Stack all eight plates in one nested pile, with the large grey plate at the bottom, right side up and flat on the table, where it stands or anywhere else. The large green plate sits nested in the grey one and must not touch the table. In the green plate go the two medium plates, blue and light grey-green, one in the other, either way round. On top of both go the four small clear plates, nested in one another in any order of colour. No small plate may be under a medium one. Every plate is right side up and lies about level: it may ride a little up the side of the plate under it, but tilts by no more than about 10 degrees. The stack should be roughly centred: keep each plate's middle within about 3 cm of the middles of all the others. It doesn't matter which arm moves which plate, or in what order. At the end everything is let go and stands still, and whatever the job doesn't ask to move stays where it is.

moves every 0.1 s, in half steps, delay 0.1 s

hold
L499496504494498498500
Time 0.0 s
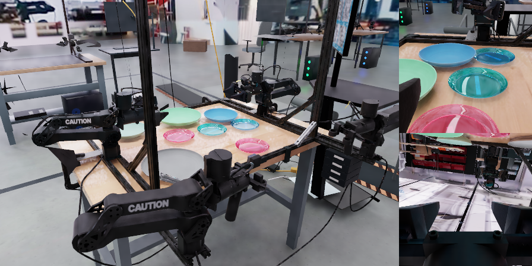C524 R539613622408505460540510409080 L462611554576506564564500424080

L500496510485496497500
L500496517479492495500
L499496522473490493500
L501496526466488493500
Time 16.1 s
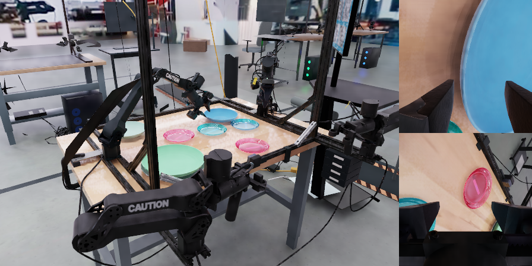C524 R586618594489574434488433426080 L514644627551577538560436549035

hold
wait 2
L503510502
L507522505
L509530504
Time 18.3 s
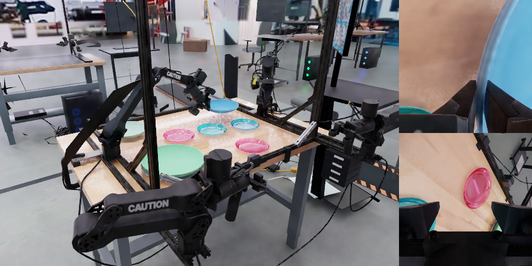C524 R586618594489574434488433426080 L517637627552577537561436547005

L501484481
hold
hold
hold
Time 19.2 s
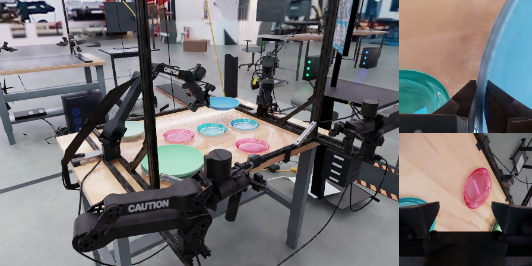C524 R586618594489574434488433426080 L516632621553577534563437544005

L481468410499526504496
L472468391499532504496
L462468374499536504496
L452474360498540506496
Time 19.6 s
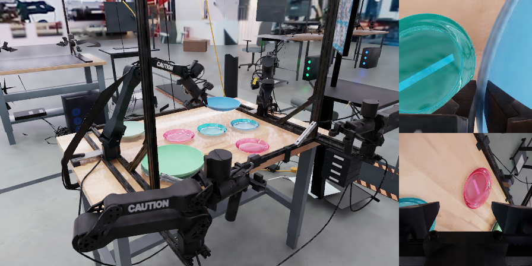C524 R586618594489574434488433426080 L512624601557579522573439531005

L439478351498542506496
L428488346499544504496
L419498341500544503496
L412510344499546502496
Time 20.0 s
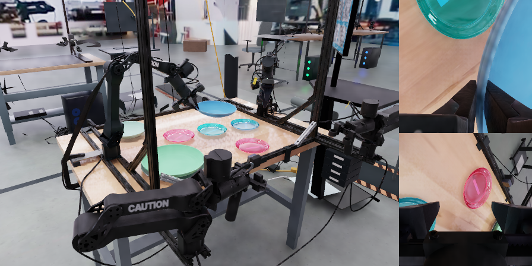C524 R586618594489574434488433426080 L499619571559581505580441508005

L406522349499546502496
L405532358498544499496
L405540371498542499496
L410546382497538498496
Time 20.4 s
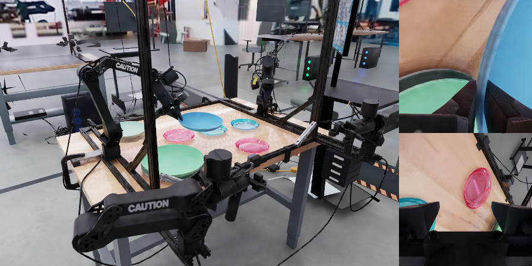C524 R586618594489574434488433426080 L481623542558580486579441484005

L417550396497534498496
L426550410498532496496
L436544427498528496496
L449538444498522496496
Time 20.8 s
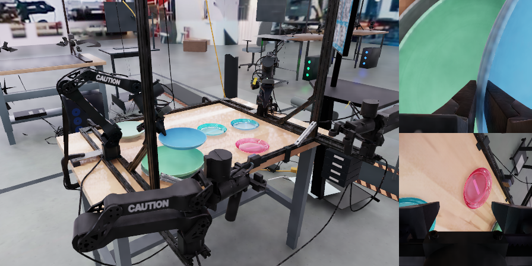C524 R586618594489574434488433426080 L465632522555579471572438467005

L464530462498514496496
L479518478498508499496
L493508490
L498502496
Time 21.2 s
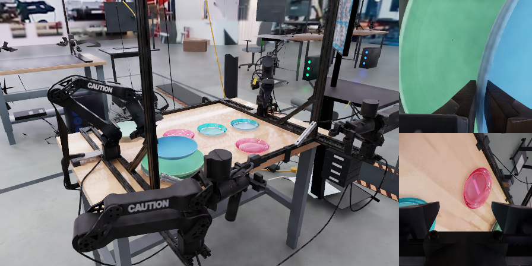C524 R586618594489574434488433426080 L458637515553577465567437462005

hold
hold
hold
L502512501
L502524501
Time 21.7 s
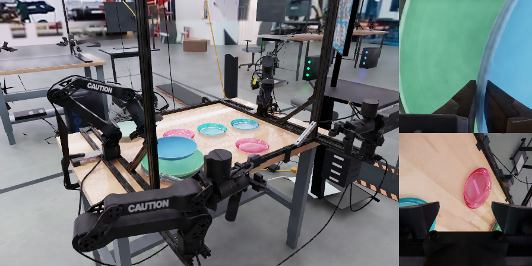C524 R586618594489574434488433426080 L458637515553577465567437461005

L500532500
L500530500
L500530500
L500532500
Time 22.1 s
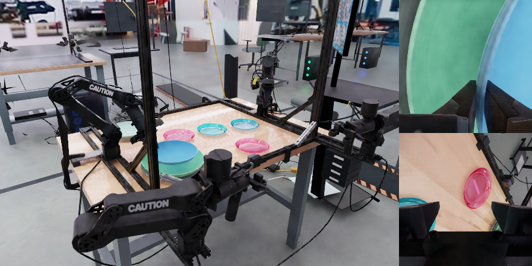C524 R586618594489574434488433426080 L458642515553577465567437461005

L502532501501502498496
L502530501
L502514497498500499514
L505500496497500500509
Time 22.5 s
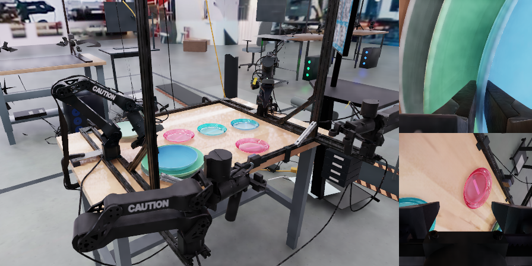C524 R586618594489574434488433426080 L459648515554577465566436461006

L498486499499500502514
L491478506500500500507
L483470510500500500513
L477468511500500500509
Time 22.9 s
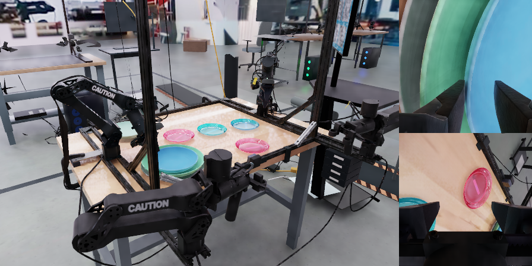C524 R586618594489574434488433426080 L458645515554577465567436462022

L482446512500500500511
L484426508500500500507
L492414504
L497418500
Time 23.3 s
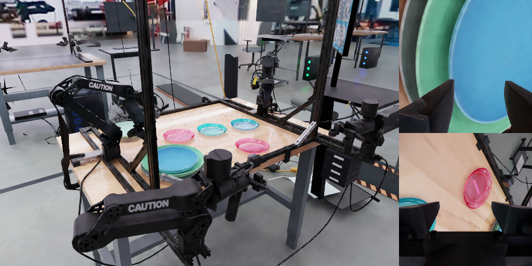C524 R586618594489574434488433426080 L455633518554576465566436462034

L500418500
L500418500
L500416500
L500418500
